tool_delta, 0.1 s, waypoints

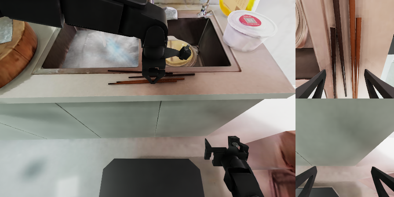R 293 555 115, 9 54 83, 99 -14 -1, 99. L 18 353 302, 0 100 0, -1 0 -100, 67. Base. Camera 377, 0 87 50, 100 0 0

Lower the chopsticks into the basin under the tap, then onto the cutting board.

R500499500499500500500 L499499505500500500501 B500500500
